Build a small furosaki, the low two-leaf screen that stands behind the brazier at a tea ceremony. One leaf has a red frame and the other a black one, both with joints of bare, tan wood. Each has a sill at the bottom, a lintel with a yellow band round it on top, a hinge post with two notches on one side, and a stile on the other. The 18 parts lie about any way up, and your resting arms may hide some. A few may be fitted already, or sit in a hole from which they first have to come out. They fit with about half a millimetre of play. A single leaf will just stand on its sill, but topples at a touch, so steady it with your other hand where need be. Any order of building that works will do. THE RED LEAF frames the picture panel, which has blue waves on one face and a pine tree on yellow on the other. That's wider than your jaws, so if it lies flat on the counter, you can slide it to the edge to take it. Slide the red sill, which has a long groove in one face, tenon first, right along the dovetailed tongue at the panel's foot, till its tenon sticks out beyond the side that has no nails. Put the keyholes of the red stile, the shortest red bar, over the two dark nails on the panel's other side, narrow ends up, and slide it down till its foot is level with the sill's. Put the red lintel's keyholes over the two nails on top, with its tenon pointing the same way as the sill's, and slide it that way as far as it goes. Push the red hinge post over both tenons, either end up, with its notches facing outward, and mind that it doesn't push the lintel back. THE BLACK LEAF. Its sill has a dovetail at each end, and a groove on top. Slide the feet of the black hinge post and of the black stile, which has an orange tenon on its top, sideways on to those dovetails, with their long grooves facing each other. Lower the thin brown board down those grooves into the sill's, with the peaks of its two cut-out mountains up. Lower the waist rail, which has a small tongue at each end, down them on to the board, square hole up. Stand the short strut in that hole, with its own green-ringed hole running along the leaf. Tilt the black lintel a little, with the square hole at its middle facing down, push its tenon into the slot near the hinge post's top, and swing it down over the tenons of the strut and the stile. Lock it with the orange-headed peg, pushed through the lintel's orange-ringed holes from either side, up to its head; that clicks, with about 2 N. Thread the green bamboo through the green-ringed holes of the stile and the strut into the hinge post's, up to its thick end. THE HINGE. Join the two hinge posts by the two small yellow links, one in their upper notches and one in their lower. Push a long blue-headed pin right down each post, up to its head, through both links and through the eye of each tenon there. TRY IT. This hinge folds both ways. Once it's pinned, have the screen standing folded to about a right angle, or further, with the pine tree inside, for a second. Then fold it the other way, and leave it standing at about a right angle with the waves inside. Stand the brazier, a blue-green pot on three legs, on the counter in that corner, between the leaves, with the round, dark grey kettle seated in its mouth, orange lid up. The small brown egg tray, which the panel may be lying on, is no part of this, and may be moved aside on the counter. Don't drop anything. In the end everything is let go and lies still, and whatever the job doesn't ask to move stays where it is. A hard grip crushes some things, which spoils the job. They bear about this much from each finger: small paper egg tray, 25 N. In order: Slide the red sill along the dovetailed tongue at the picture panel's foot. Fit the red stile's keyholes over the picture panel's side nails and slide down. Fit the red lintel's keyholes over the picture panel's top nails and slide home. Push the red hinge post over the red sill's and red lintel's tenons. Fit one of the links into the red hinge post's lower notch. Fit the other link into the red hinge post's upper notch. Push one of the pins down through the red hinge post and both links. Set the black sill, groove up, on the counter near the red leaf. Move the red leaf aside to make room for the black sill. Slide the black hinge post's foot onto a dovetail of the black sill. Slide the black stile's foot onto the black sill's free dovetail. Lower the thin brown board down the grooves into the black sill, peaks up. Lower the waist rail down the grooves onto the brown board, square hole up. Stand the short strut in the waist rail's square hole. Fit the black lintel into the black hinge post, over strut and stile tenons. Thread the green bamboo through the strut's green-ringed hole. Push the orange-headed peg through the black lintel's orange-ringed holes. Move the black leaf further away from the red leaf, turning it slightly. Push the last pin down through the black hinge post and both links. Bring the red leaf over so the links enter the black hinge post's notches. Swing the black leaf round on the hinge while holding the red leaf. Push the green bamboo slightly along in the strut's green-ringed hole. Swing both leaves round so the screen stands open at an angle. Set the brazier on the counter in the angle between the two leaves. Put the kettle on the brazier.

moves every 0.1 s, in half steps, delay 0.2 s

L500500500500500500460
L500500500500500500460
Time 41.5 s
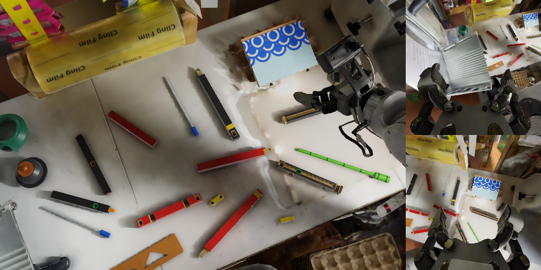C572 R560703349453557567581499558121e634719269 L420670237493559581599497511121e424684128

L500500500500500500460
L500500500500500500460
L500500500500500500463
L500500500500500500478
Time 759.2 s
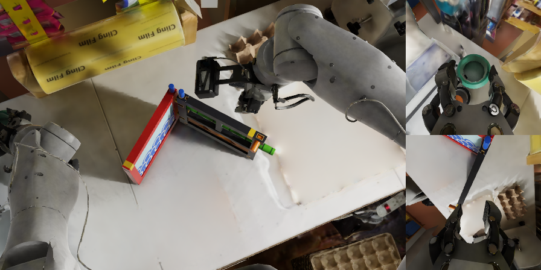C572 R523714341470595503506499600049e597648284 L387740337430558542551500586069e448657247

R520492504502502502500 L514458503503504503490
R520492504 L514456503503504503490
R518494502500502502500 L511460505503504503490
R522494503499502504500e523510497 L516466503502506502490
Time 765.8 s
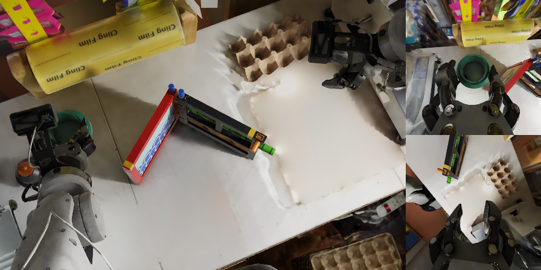C572 R563698348454588511518497598049e625656271 L437706324475555580595501530069e459622211

L516490493500512500490
L518490492500514500490
L520488492500516500490
L522488493500516500490
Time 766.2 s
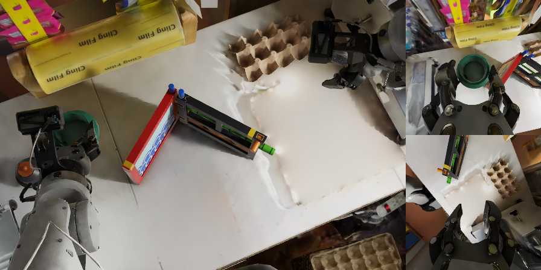C572 R563698348454588511518497598049e625656271 L441703322483554582598501519069e458621207

L516490493500512500490
L517494496498510498490
L523496497498510498490
L527494498500510500490
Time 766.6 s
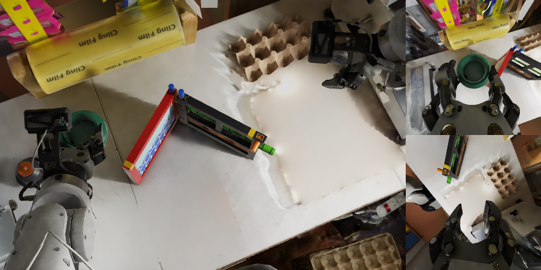C572 R563698348454588511518497598049e625656271 L446701321492554584600501508069e457620204

L529494498502510500490
L527496498500510500490
L529498498500506500490
L529500500500504500490
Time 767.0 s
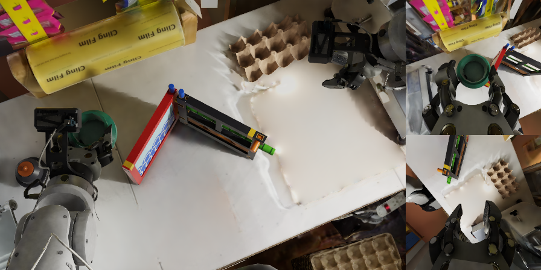C572 R563698348454588511518497598049e625656271 L451700321498554584600501501069e458620203

L533502501500506500490
L531502501
L529502500500504500490
L529502500500506500490
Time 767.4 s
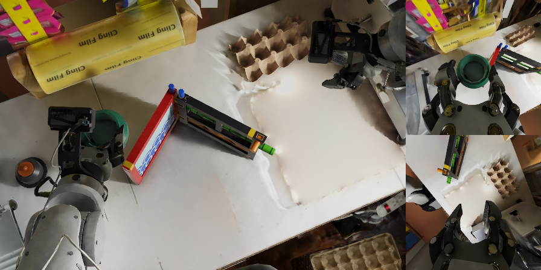C572 R563698348454588511518497598049e625656271 L457699321501554584600502498069e459620203

L531502501
L533502501498504500490
L531504501500504500490
L526502502500504500490
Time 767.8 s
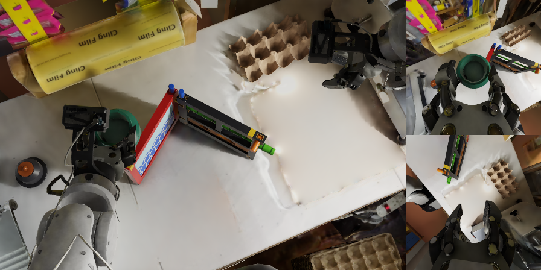C572 R563698348454588511518497598049e625656271 L463699322504554584600502495069e460620203

L528504502
L530504503498504500490
L532502503
L530502503500504500490
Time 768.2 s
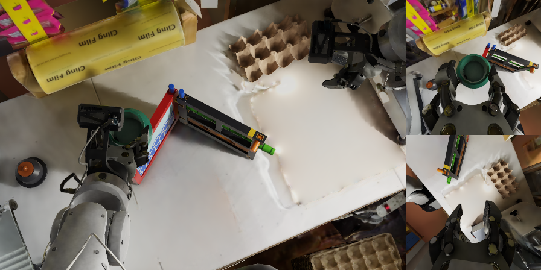C572 R563698348454588511518497598049e625656271 L468699322506554584600502492069e462620204

L528504502
L526504502500504500490
L530504503
L530504503500504498490
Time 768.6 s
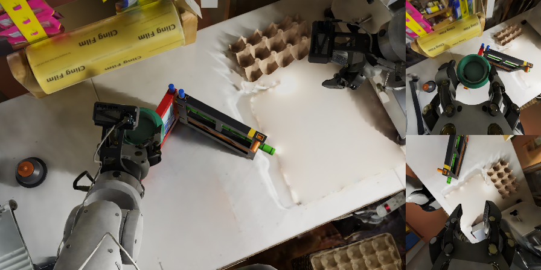C572 R563698348454588511518497598049e625656271 L474700322508554584599502489069e464620205

L532504503500506498490
L528504502
L528504502498504500490
L528506502
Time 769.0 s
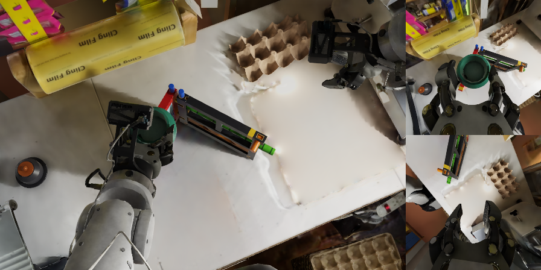C572 R563698348454588511518497598049e625656271 L480700323511553584599502486069e465620206

L530508503500504500490
L530508503
L526508502500504500490
L526512504
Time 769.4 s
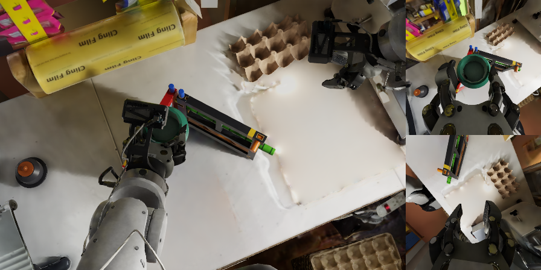C572 R563698348454588511518497598049e625656271 L486700323513553584599502484069e467620207

L524520503498504500490
L524522501
L522522501500502500490
L520520502500502500490
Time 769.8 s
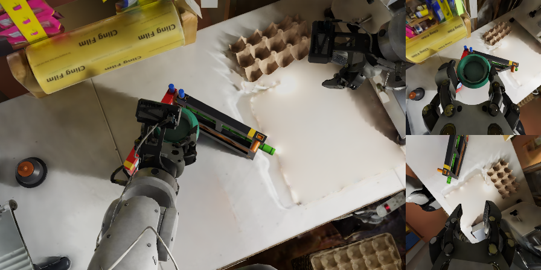C572 R563698348454588511518497598049e625656271 L491703324515553583598502481069e469621209

L512526501
L508530502
L506534501e486510526
L504536499498502500490e482510527
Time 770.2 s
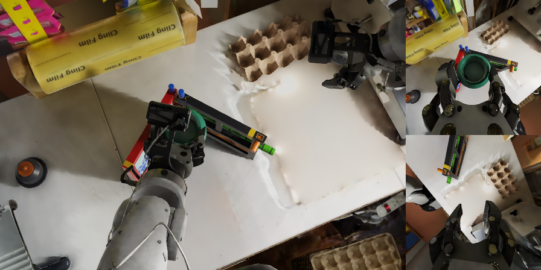C572 R563698348454588511518497598049e625656271 L494706325515553583598503480069e470622212

L507532497
L502532498
L500536498
L498538498
